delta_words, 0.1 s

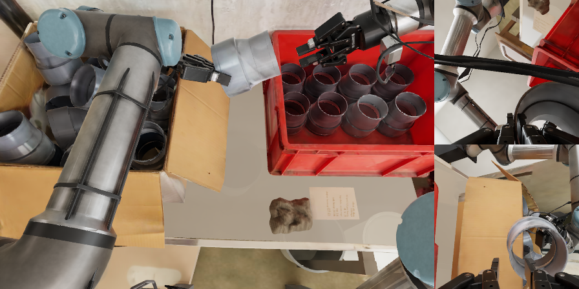R 190 465 426, -90 41 -14, -41 -91 2, 36. L 9 448 352, 93 19 -31, 13 61 78, 8. Camera 890, -2 91 40, 100 2 0

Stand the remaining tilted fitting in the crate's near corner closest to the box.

R left 10 near 3 tipleft 1 open 1 L right 3 down 2 tipaway 0 close 8
